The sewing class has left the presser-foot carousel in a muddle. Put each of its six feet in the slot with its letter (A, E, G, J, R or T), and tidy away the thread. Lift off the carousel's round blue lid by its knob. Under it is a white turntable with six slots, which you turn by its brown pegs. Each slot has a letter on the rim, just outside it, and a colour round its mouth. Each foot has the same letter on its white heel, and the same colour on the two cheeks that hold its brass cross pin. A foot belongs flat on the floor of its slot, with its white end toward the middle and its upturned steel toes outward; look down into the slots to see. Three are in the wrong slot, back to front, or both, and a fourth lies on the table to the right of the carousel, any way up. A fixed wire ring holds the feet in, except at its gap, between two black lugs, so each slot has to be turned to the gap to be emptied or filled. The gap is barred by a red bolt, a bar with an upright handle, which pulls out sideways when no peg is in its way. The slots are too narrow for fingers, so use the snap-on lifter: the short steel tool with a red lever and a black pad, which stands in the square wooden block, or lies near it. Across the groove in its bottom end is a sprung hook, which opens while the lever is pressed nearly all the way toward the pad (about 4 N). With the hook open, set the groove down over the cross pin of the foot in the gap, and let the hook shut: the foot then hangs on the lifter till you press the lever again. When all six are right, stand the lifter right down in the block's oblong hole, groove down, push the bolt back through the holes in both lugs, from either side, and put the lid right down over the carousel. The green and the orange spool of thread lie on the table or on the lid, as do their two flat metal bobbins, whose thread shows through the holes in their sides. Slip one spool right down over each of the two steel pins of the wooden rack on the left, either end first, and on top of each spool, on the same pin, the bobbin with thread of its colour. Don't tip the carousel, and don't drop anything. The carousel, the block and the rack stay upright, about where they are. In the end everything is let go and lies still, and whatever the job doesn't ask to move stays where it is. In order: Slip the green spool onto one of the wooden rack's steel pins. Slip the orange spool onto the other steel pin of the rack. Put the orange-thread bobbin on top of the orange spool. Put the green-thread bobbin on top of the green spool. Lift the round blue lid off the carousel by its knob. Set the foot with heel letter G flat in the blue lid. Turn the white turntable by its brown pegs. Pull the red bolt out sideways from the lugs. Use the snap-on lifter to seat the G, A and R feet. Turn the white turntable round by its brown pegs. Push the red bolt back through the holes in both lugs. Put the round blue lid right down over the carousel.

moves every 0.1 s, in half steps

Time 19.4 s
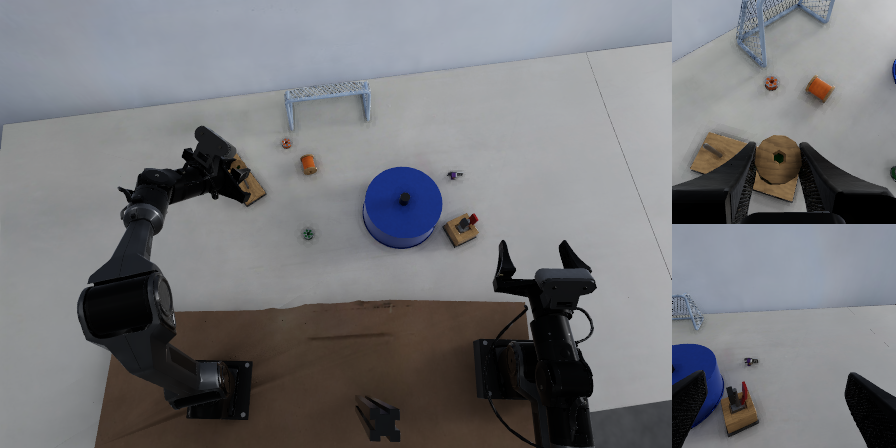C572 R587698305504522597600505495100 L442720353542568560581502441032

L502522500
L502524500
L500524498
L500522498
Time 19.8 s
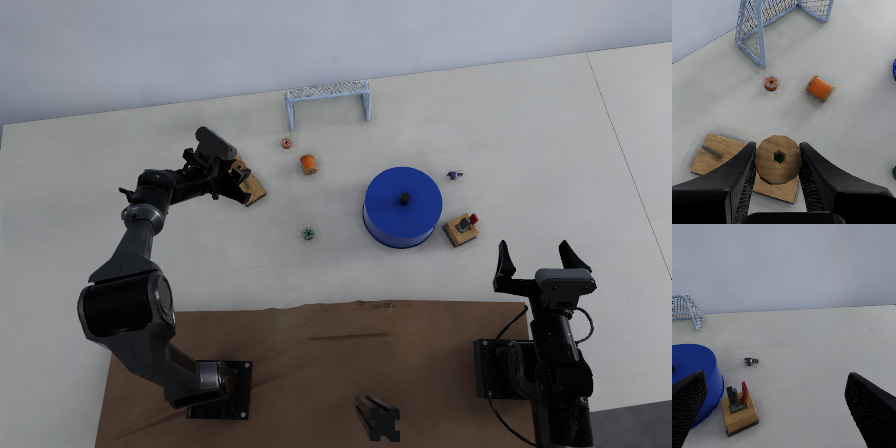C572 R587698305504522597600505495100 L442721353543567561580503440032

L500520498
L500518498
L500518498
L500516500
